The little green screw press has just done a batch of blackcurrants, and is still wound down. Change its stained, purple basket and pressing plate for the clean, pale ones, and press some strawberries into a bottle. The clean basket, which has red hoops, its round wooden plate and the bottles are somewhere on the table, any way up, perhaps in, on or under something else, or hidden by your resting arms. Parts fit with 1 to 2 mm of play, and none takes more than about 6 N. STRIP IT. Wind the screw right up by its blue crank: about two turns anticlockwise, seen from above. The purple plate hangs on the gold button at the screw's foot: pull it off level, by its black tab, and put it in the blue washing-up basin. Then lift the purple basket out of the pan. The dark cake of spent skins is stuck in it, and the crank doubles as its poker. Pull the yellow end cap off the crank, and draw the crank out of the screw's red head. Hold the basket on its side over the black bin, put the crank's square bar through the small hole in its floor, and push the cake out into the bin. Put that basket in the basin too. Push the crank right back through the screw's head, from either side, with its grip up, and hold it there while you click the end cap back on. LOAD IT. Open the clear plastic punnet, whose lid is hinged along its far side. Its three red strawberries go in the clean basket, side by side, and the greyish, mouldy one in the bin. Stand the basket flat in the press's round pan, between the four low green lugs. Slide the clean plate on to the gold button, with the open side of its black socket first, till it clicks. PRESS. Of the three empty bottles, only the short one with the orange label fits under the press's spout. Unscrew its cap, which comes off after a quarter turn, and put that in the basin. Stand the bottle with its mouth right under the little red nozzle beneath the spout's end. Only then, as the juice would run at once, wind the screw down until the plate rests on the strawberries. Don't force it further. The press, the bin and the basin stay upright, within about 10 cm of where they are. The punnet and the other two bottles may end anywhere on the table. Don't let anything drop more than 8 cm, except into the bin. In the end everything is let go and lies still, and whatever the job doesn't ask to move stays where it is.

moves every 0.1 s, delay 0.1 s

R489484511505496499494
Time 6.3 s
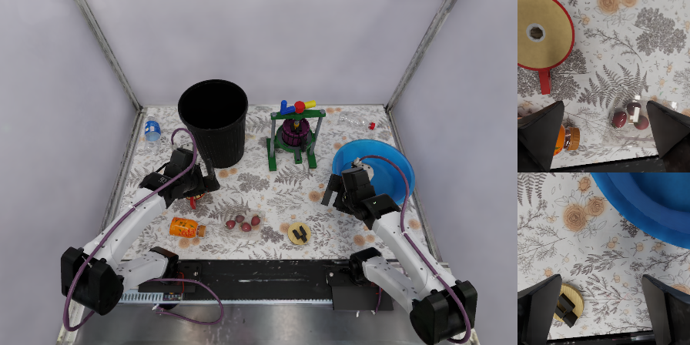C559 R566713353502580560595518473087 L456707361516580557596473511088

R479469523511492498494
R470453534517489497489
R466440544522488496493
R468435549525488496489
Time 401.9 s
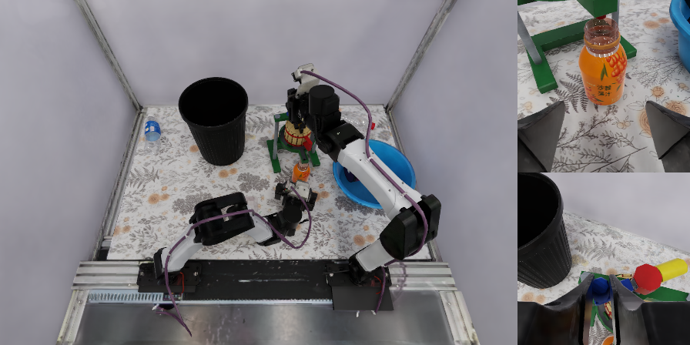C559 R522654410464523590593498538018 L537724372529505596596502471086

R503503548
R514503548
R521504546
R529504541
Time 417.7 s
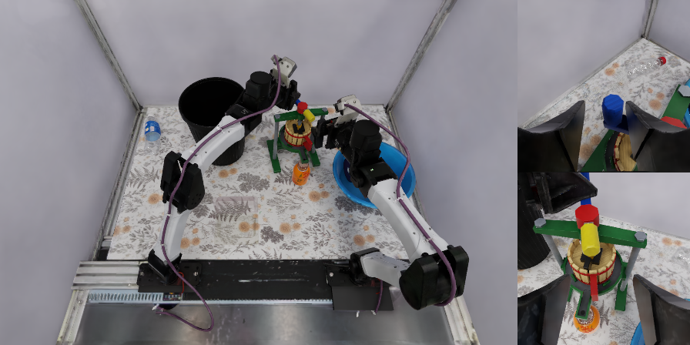C559 R549663394467516593594500534069 L531665430568513572573501432044

L505488496
L505488496
L504488497
L503490497
L502495498
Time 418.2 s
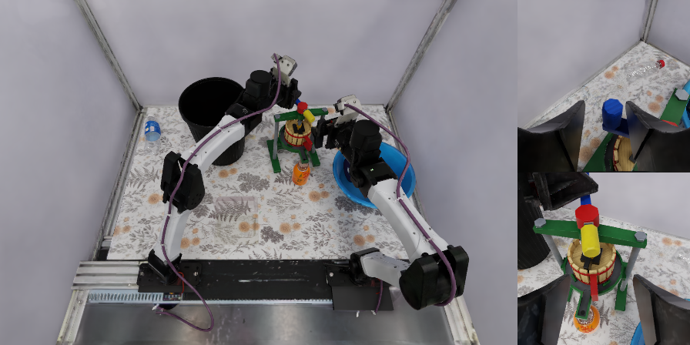C559 R549663394467516593594500534069 L532662429568511572573501431044

hold
L499502500
L499502500
L499503500
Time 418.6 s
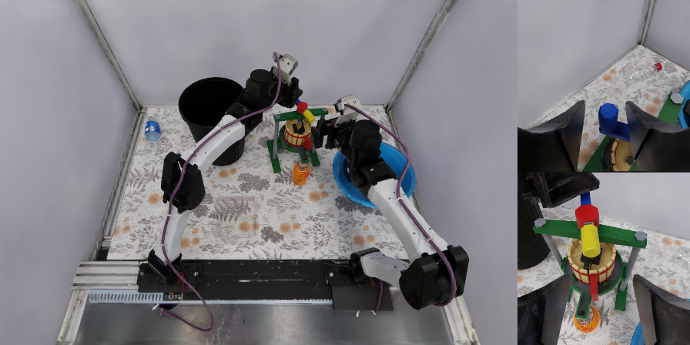C559 R549663394467516593594500534069 L532661429568510572573500431044

L500502500
L499502500
hold
hold
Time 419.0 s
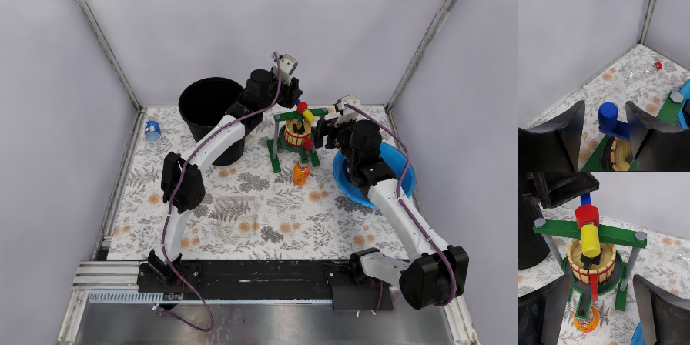C559 R549663394467516593594500534069 L532662429568511572573500431044

hold
L501501499500500501491
L502501498500500501491
L502501498500500500460
L501500499500499500465
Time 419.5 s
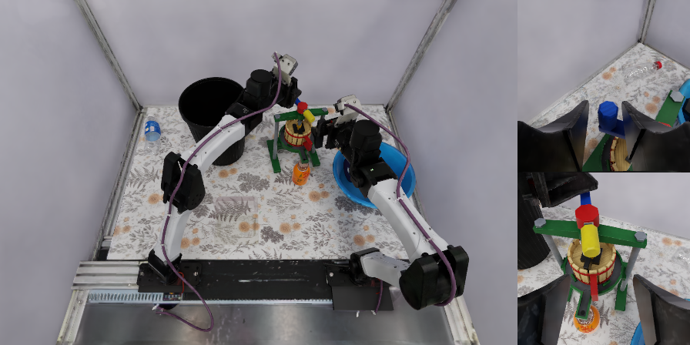C559 R549663394467516593594500534069 L532662429568512572572500431024

L501499499501499500477
L500500500501499500484
L500499500501499500484
L500499500501499500484
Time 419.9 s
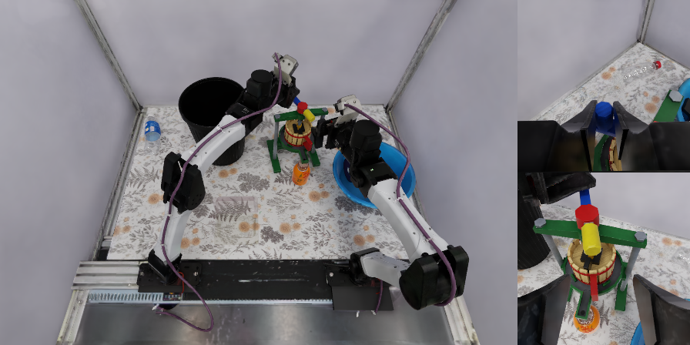C559 R549663394467516593594500534069 L532662428569512572572500431018

hold
hold
hold
hold
hold
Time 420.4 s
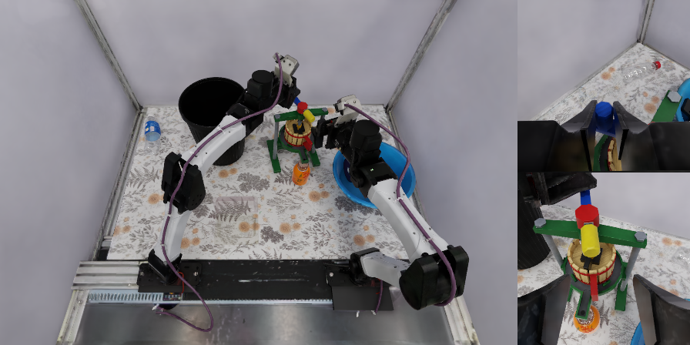C559 R549663394467516593594500534069 L533662428568512572573500431018

L502500502
L504500503
L507500504
L510500505
L510500505
L509500504
L508501503
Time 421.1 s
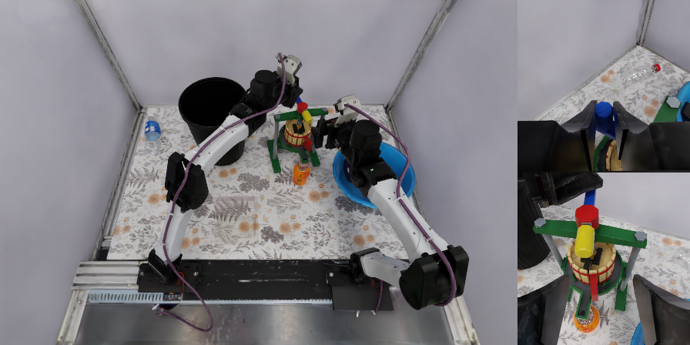C559 R549663394467516593594500534069 L535662429569510572572500431018

L507501503
L508501503
L508502503
L507502502
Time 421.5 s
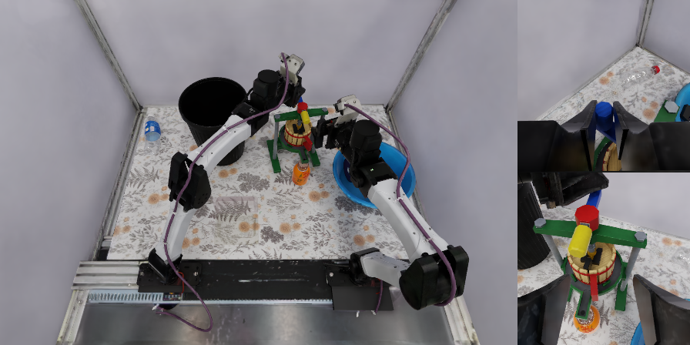C559 R549663394467516593594500534069 L538662429569510572572500431018

L504502502
L501502502
L501502502
L501502502
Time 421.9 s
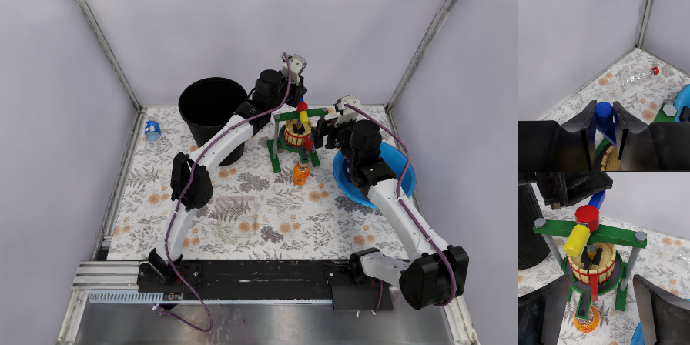C559 R549663394467516593594500534069 L538662430569510572572500431018

L500502502
L500502501
L499501501
hold
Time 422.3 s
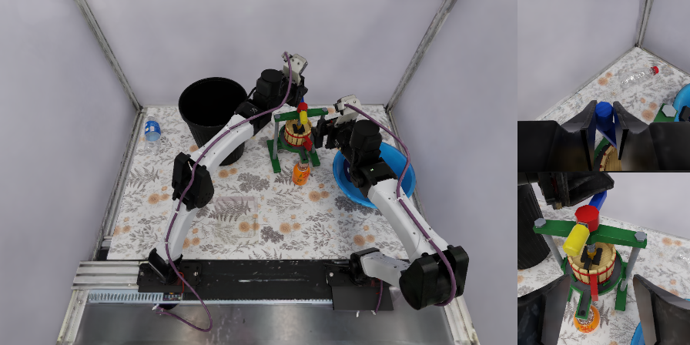C559 R549663394467516593594500534069 L539662430569511572572500431018

R494500499500502500479
R489501498500504500479
R485501497500506500462
R485501498500508500476
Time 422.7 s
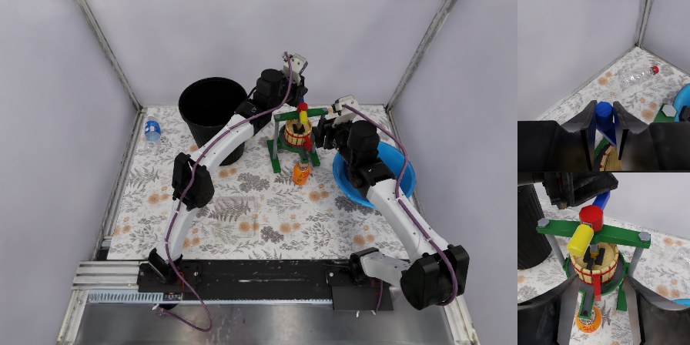C559 R545664393466517593594499534043 L539662430569511572572500431018

R490501501500510500466
R493500503501512501481
R498499504501510501487
R499498504501510501491
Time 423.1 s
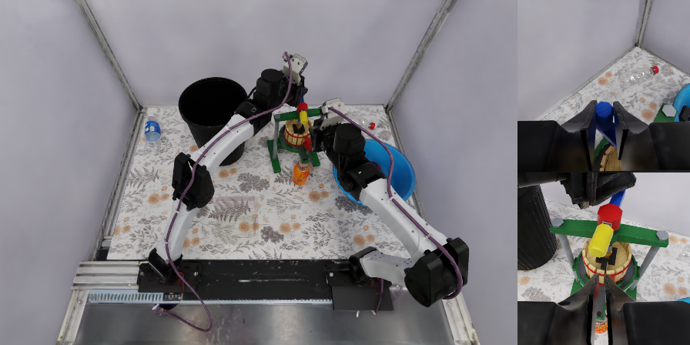C559 R539665392471518594595498530008 L539662430569511572572500431018

R500496505502509501492
R497495505502508501500
R495497505502507501500
R496497505501507502500
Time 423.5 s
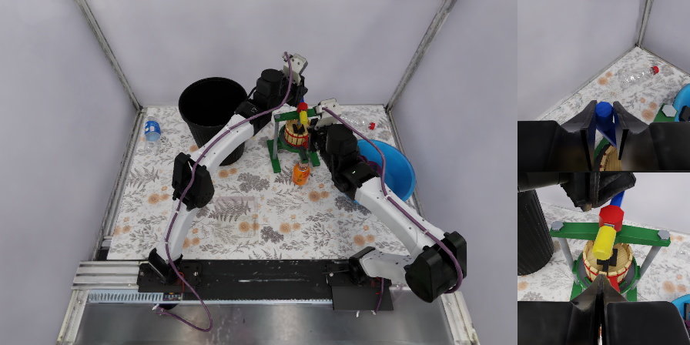C559 R538665393476518595597497525000 L539662430569511572572500431018

R496497505501507502500
R498496504501507502500
R500496503502506502500
R503497503501505501500
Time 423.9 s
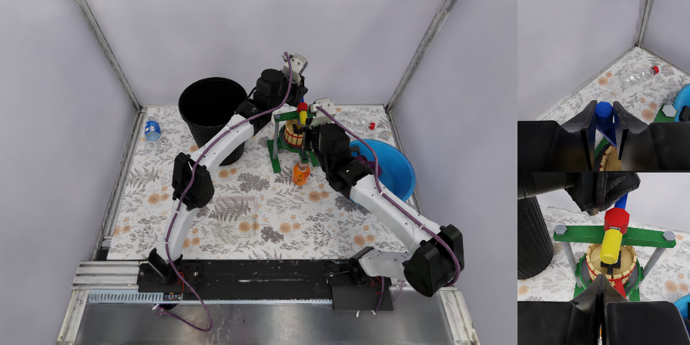C559 R535665394479518596598498522000 L539662430569511572572500431018

R504497502501504501500
R503498502501503501500
R503499502
R502500501
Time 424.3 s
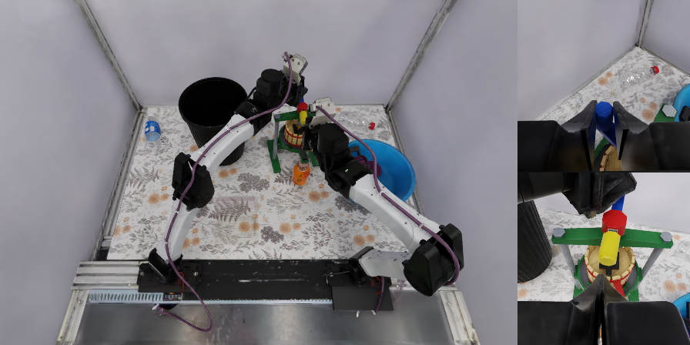C559 R536664394481517597598498520000 L539662430568511572572500431018

hold
hold
hold
R500502500
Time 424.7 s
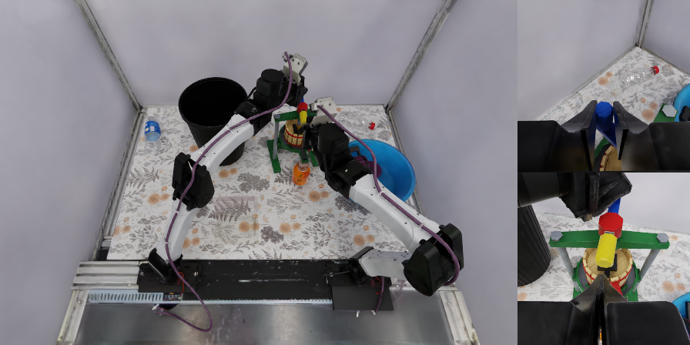C559 R537663394482516597598498518000 L539662430568511572573500431018

R500502500
R499503500
R499503500
R500503500
R500502499
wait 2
R499502504
R498502509
R498502509
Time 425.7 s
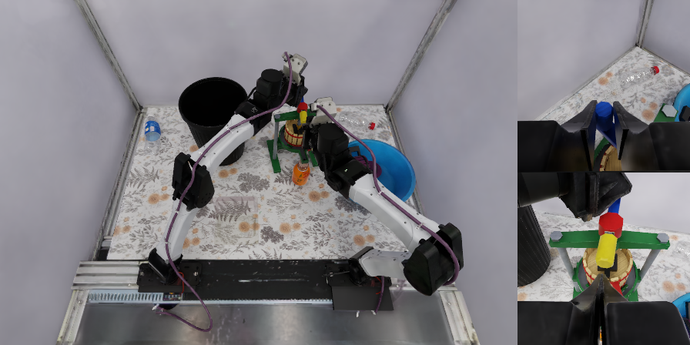C559 R536664395482516597598498518000 L539662430568511572573500431018

R497500510 L502500498499501500490
R499494511 L504500496
R500490509 L503500496
R501488511503500502500 L504500496499502500490
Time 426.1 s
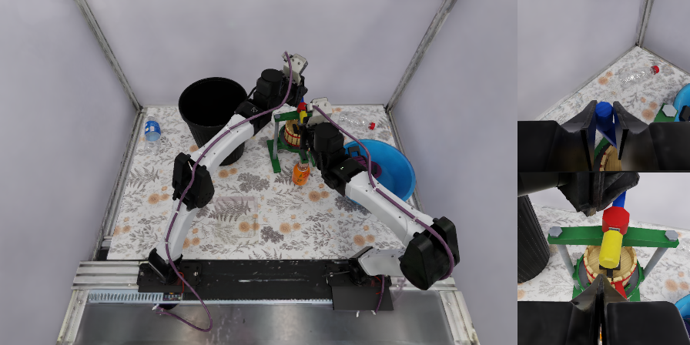C559 R535668397482519597598498519000 L539662430568511572573500431018

R500488511503499502500 L505500494499503500490
R500487510503499501500 L506499494499503500490
R501488510 L507500493499504500490
R501489510 L509499491499505499490
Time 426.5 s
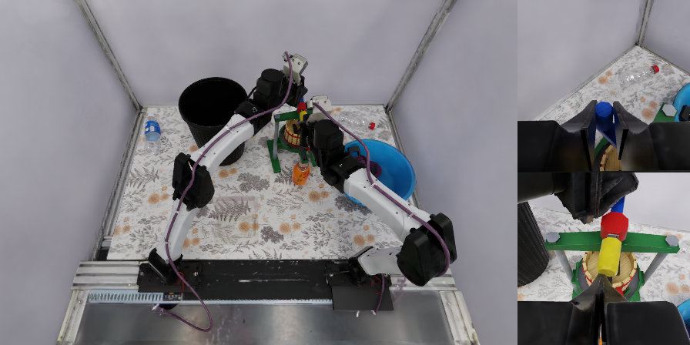C559 R535667399482518597598498519000 L539662430568512572573500431018

R501488509 L509499490499505499490
R502488509 L509499491499505499490
R502488507 L509499491499504499490
R502488505 L509499491499504499490
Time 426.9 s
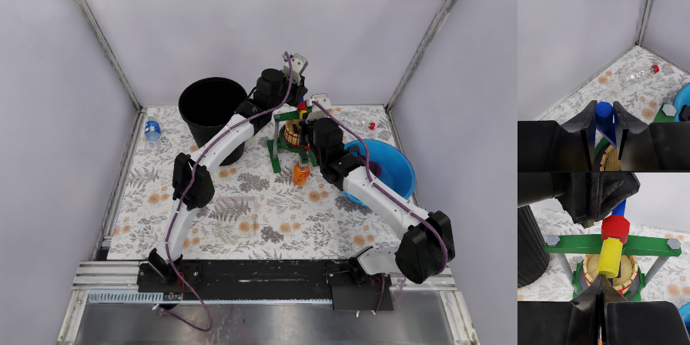C559 R535667400481519596598498520000 L539662430568512572573500431018

R502489504 L509499491499505499490
R501489504 L509499491499504499490
R501490504 L508499491499504499490
R502491503 L508499491499504499490
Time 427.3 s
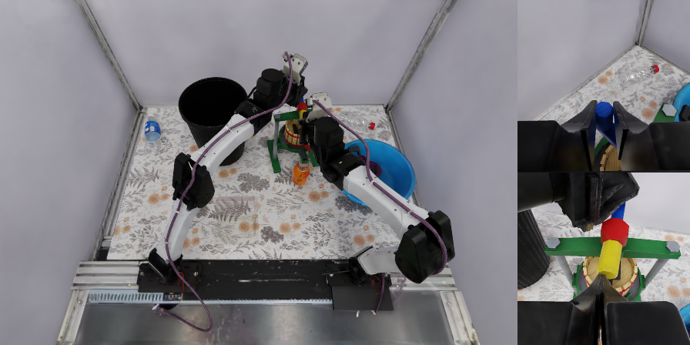C559 R535667401481518596598499520000 L539662430568512572573500431018

R502492503 L508499492499504499490
R502492503 L508499492499504499490
R502493503 L507499492499504499490
R502493503503502501500 L507499492499504500490
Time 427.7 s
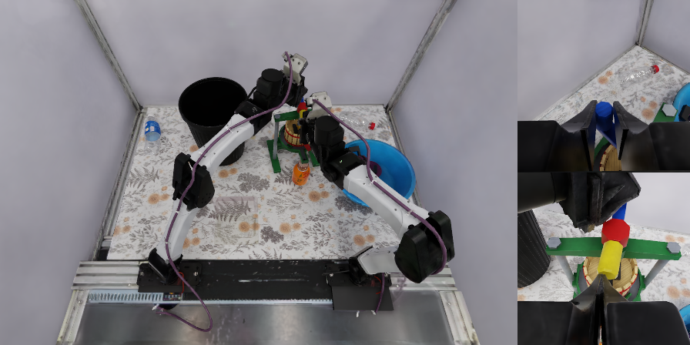C559 R535666401480519596598498521000 L539662430568512572572500431018

R502493503502502501500 L507500492499504500490
R502493503502502501500 L506500493499503500490
R502494503502502501500 L506500493499503500490
R502494502502502501500 L506501493499503500490
